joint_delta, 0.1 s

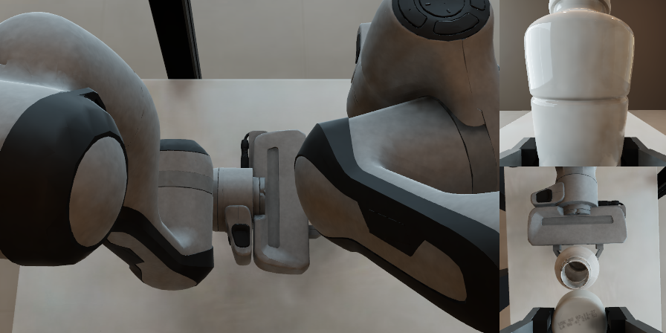R joints 17 -7 0 -149 0 142 -26, 412 -123 251, 0 0 -100, 100 -2 0, 37. L joints -6 48 -13 -125 -103 102 -140, 406 -99 87, 0 -100 -1, -100 0 0, 54. Camera 143 14 915, 35 0 -94, 0 -100 0

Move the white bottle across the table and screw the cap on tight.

R487489485483501509470463 L481521475532472524499459
